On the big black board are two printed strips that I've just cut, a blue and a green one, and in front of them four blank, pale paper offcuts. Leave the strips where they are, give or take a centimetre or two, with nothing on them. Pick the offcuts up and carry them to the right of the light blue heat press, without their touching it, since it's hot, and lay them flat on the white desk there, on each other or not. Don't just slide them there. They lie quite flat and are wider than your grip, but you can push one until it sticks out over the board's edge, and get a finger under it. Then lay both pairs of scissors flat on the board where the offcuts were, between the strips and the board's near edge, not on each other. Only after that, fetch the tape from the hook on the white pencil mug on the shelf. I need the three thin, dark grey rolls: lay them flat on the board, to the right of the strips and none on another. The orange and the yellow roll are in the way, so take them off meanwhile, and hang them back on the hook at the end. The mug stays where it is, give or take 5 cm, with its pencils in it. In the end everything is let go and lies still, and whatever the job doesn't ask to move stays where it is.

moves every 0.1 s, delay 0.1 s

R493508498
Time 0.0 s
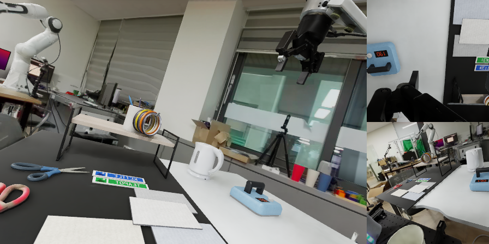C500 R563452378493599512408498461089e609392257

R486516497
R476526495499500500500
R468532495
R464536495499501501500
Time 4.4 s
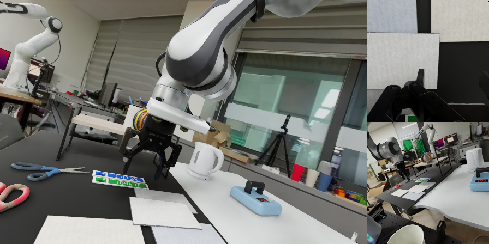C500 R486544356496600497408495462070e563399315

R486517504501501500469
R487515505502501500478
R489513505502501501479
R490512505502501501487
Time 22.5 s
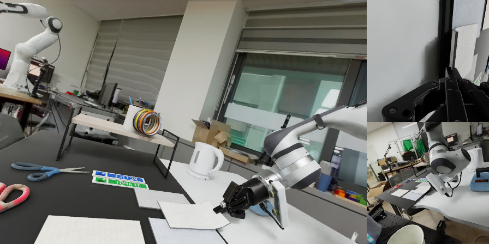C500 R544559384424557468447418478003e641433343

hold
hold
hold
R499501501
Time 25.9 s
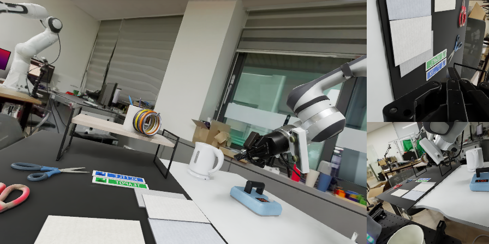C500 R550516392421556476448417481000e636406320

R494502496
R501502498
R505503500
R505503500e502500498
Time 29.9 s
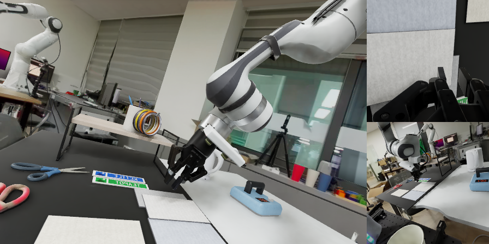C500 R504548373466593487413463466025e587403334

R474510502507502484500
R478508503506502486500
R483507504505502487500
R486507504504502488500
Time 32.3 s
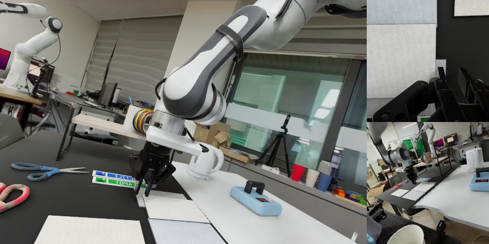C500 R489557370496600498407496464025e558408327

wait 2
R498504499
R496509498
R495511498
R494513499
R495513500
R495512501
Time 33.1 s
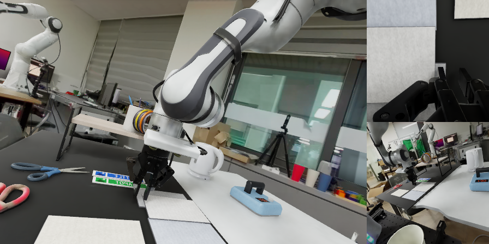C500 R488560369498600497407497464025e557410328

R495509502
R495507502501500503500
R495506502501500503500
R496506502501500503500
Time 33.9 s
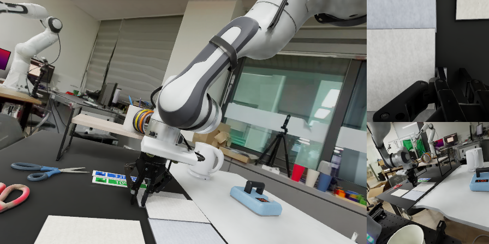C500 R488563369497600497407496464025e555412329

R496501502
R497502502
R497502502
R498502501
hold
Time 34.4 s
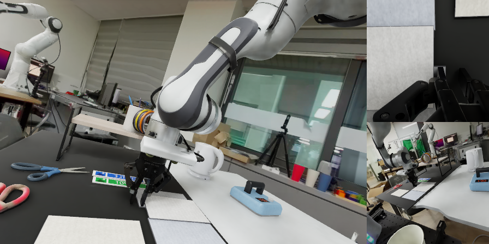C500 R487564369496600497407496464025e555413330

hold
hold
R501501499
R501501499
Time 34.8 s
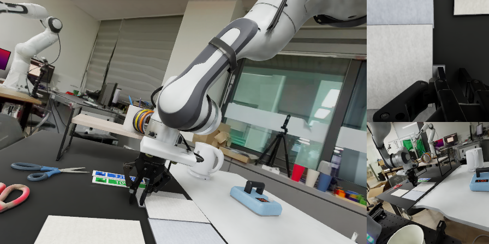C500 R487564370495600498407495464025e555413330

R504501500
R506501501
R512500503
R517499504
R523497506
R529497507500500499500
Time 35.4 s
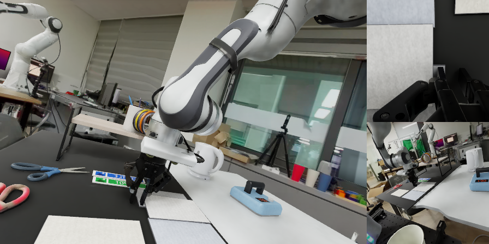C500 R487564370495600498407494464025e556413330

R532497506
R532496504
R528495501
R525494500
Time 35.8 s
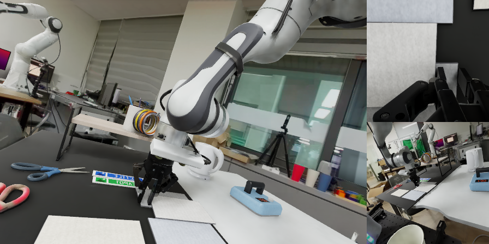C500 R492563373494600499407494465025e558412331

R522494499
R521493499499500499500
R520493499
R520493498
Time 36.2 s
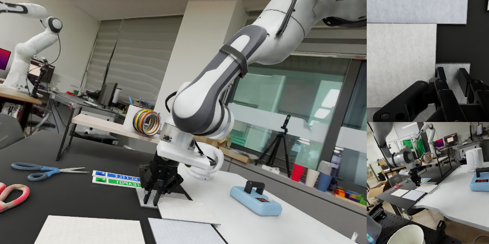C500 R496563375494600499406494465025e560411331

R518493498
R515493497
R512493496
R510492495
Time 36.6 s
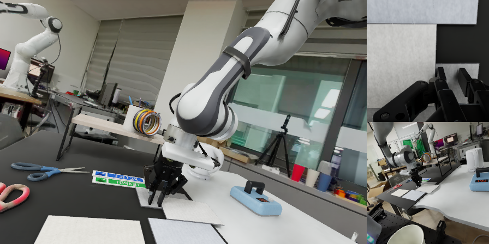C500 R499563376494600499406494466025e561410332

R509492495
R500500500500500500500
R500500500
R497500501
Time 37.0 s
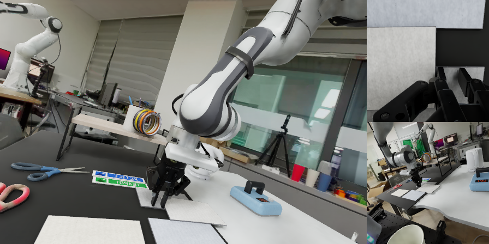C500 R501563375495600499406495465025e562410331

R497500501
R497500501
R497500501
R497500501
R497500501
R497500501
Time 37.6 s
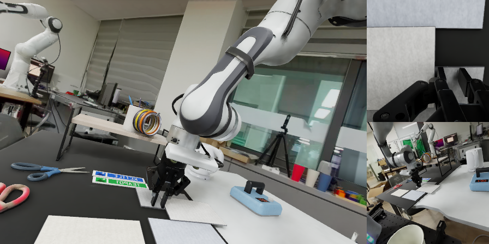C500 R501563375495600499406495465025e562410331

R498500500
R498500500
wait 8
R500490501
R501479501
R515477505497500507500
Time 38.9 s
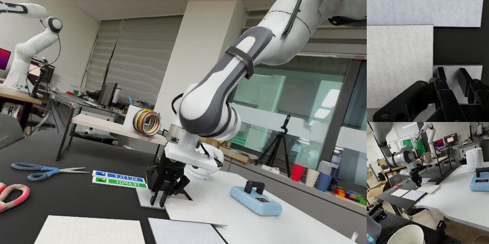C500 R500563376494600499406494465025e563409332

R531478508494500513500
R538484508494499513500
R548490512494498515500
R548493510494498518500
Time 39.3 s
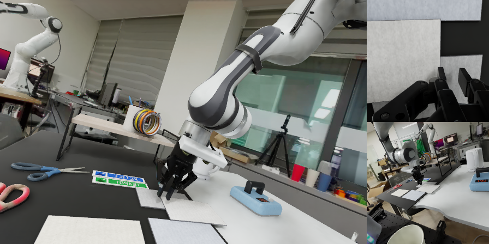C500 R505558379483598494407482467025e573407334

R536495505495498516500
R535497507495498518505
R533500507494498520505
R525500505494498518500
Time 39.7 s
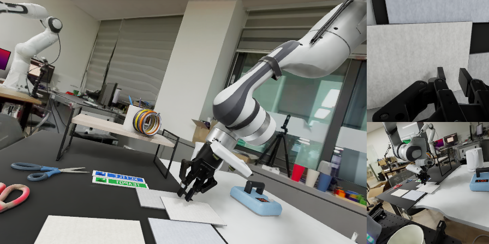C500 R519556383468594488411466469028e592408339

R528500507493498520500
R530499508492498522500
R522498507493498519500
R525496511493498521500e563531502
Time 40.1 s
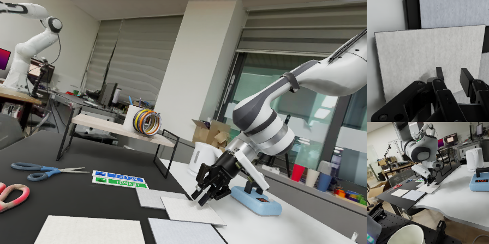C500 R530556385453587482418450471030e612413342

R526495514493498523500
R519494512494498520500
R523494515494499521505
R522494514494499521505
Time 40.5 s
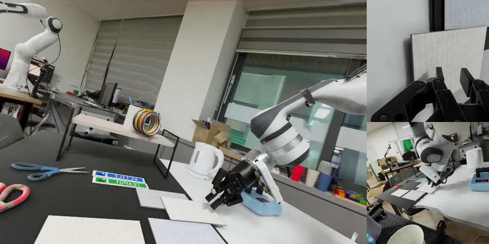C500 R540556388440576476428435475030e628420342

R521493514495499521500
R517500512496499518500
R511507510497499514500
R506511507498499511500
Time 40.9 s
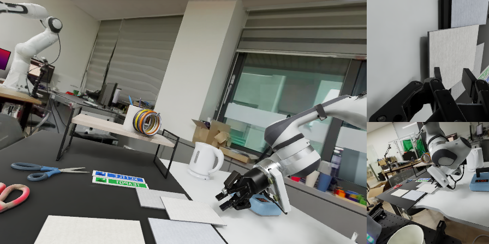C500 R548556392429564472439423479035e639428341

R502510504499498508500
R500509503500498506500
R501509502500498504500
R502509501500497502500
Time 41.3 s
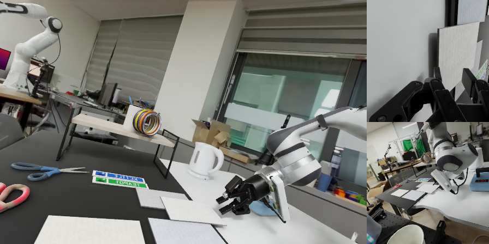C500 R548559393424559471444419481035e643435342

R502507500501497502500
R502507499501497501500
R502507499501497501500
R503508499501497500500
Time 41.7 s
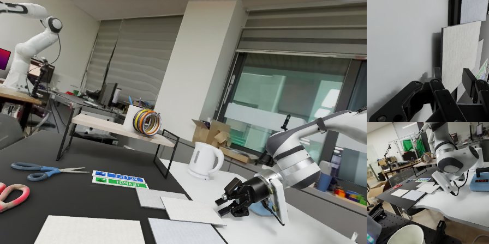C500 R548560393423558472445418482035e643437343

R503509500501497500500
R503508500501497500500
R503507500501497500500
R503505500501497500500
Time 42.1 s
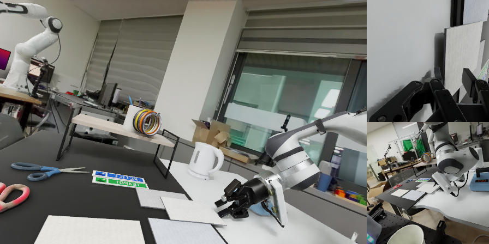C500 R548561393423558471445418482035e643438343

R503505500501497500500
R503503500
R502502499
hold
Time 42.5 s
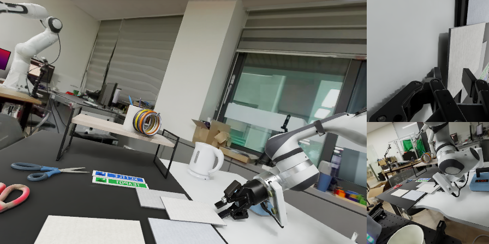C500 R549562393424558470446418480035e643438344

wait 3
R500500499
R499498499
R497498498
R494498497
R491498496
R487498494
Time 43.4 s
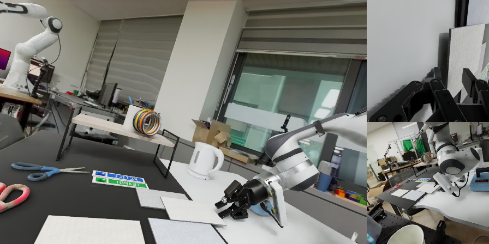C500 R548562393424558470446418480035e643439344

R485498494
R484498494
R484498494
R484498495
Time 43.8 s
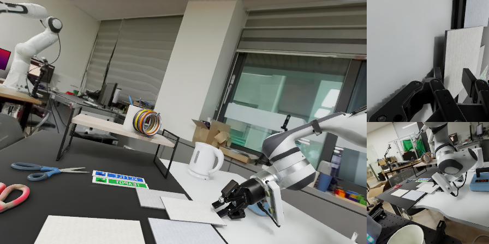C500 R546562392425557468447418479035e642439345

R486498496500503500500
R487498497500504500500
R487498497500504500500
R488498498500504500500
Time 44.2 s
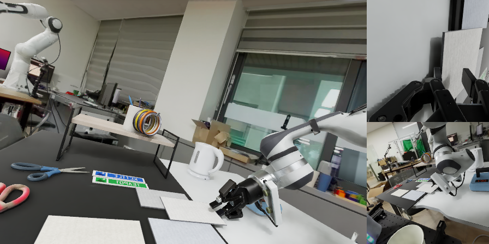C500 R544562390425557467447418478034e641439346

R489498499500504500500
R491497500500504500493
R492496500500504500493
R492494500500504500476
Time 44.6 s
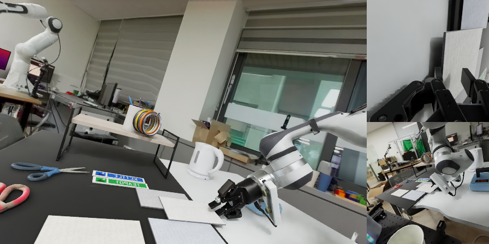C500 R543563390425557468447418478030e641439346

R493490500499504500481
R494488501499503500476
R495488502499503500485
R497489502500503500493
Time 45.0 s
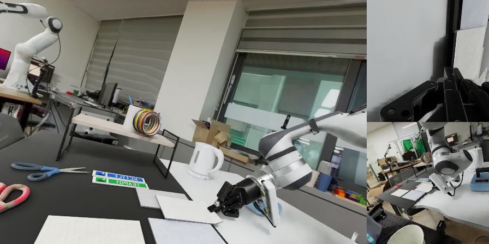C500 R541562390425557468447418478005e641439346

R500491501500503500500
R500492501499503499500
R501493501500503499500
R501495500
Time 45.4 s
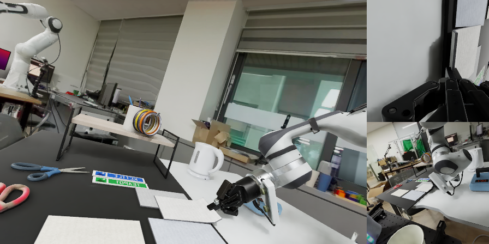C500 R540561390424557469447418479003e641439345

R502496499
R502497499
R502498499
hold
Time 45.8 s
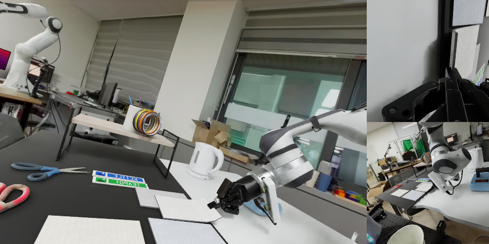C500 R541560390424557470446418480003e641438345

hold
hold
hold
hold
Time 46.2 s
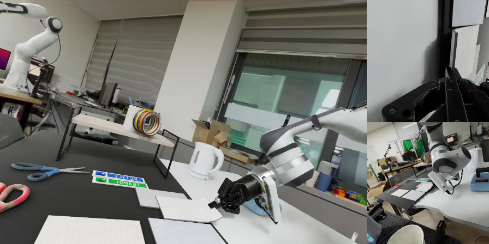C500 R541560390424558470446419479003e641436344

R502489501
R505478502
R511455504
R518436505
R524423504
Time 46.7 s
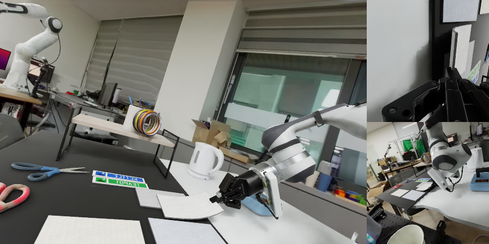C500 R541553392423557471447418480003e642433341

R527419502
R533423505499500498497
R537428509499502498497
R540445514499504498497e487461467
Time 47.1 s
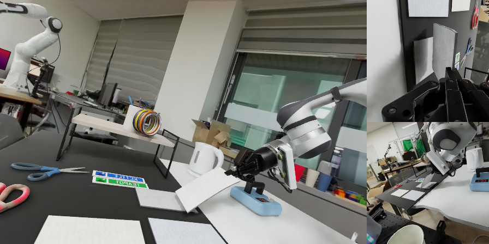C500 R548530395422557472447418480003e642419330

R541459519499506499497e489472475
R540469523499507499497
R530476520500505500497
R530479523500506501497
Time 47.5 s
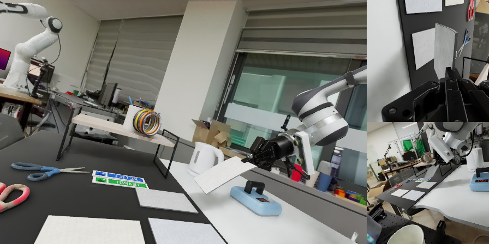C500 R560519401422558478444419485003e640411322

R532479525500507502497
R537478529500509502497
R533481524500507502497
R535482525500508502497
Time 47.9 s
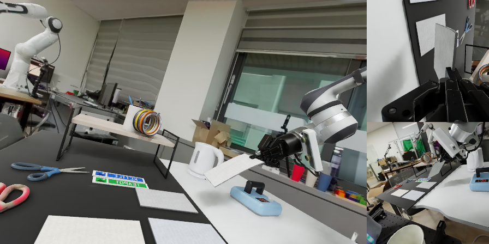C500 R568514407421559485442419489003e641409319

R537483526499509502497
R540482529499510501497
R535484524499508501497e499499499
R536485525500509501497
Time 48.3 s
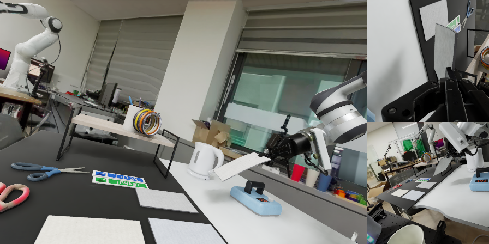C500 R577511415419558493442419495003e642409318

R538486526500511501497
R542487528499513501497
R537489524500511501497
R538492526500512500497
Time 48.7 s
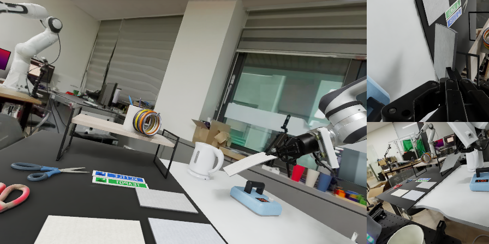C500 R587508421419558502442419503003e642409317

R540494528500515500497
R543495531500517500497
R546496532500518500497e500500500
R548496532500519499497e499500501
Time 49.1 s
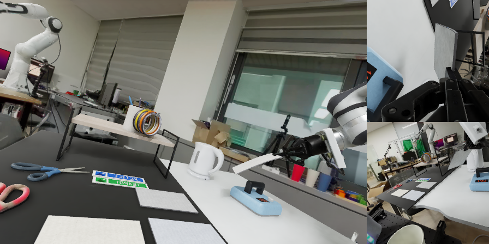C500 R597507429420558514443419512003e643409316

R546497531500519499497
R545497531500519499497
R545497531499519499497
R544498529499518499497
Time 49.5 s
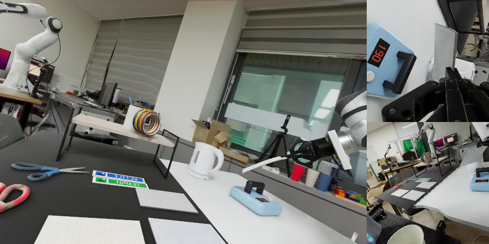C500 R610507437425559529446419523003e644409315

R545498530499518499497
R545499531500519499497
R544499531500519500497
R543500532500519500497
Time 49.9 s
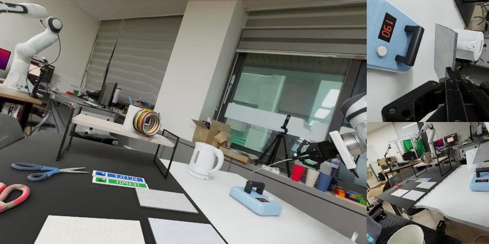C500 R622506445433560543450420534003e644410315

R544501533499519500497e500507513
R543501533500518500497e500509515
R544503534500518500497
R545504534500519500497
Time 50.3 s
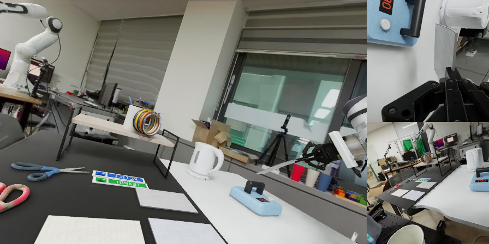C500 R634506453443562555456421543003e644410317

R543505533500519501497
R541516531499518501497
R539527530499517501497
R538536530499516501497
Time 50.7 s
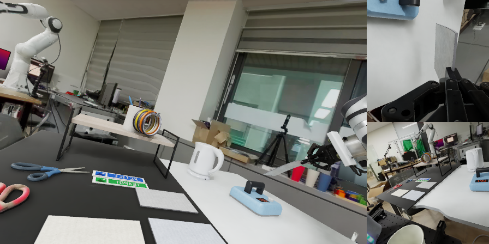C500 R646506460456563564463423552003e643412320

R528532525499511502497
R521539520499508502497
R517545516499506501497
R516552514498506500497
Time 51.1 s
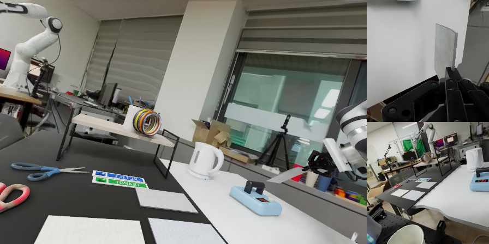C500 R652514464464565567469424557003e645417325

R513547513498504500497
R510549511498503500497
R508551510
R508556508498501499497
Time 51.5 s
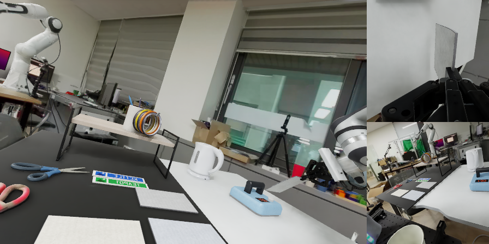C500 R654526465468567567472426561003e647422329

R507550507e507533520
R508553506498500498497
R508555506
R507551506
